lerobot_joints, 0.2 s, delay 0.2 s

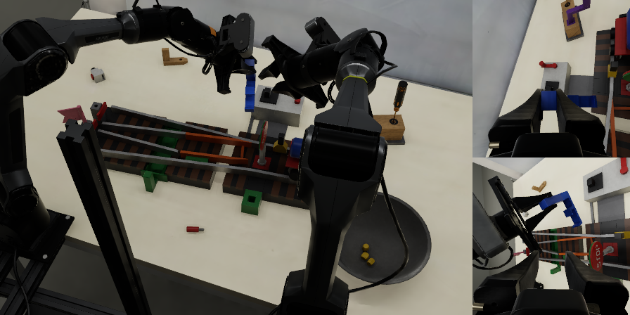R joints 5 95 -75 52 62 -7, 355 -78 260, 21 71 -68, 1 -69 -72, 32. L joints -31 109 -85 -25 29 69, 438 3 197, 52 -51 -69, -86 -31 -41, 16. Camera -360 -317 960, 57 25 -78, 40 -92 0
{"right_j1.pos": 5.1, "right_j2.pos": 94.8, "right_j3.pos": -74.9, "right_j4.pos": 51.7, "right_j5.pos": 61.7, "right_j6.pos": -7.0, "right_grip.pos": 32, "left_j1.pos": -30.9, "left_j2.pos": 109.1, "left_j3.pos": -84.8, "left_j4.pos": -25.1, "left_j5.pos": 28.6, "left_j6.pos": 69.4, "left_grip.pos": 16}

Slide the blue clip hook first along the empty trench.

{"right_j1.pos": 5.6, "right_j2.pos": 96.6, "right_j3.pos": -77.9, "right_j4.pos": 47.0, "right_j5.pos": 60.4, "right_j6.pos": 8.7, "right_grip.pos": 31, "left_j1.pos": -21.0, "left_j2.pos": 121.1, "left_j3.pos": -100.4, "left_j4.pos": -32.4, "left_j5.pos": 49.6, "left_j6.pos": 77.8, "left_grip.pos": 0}
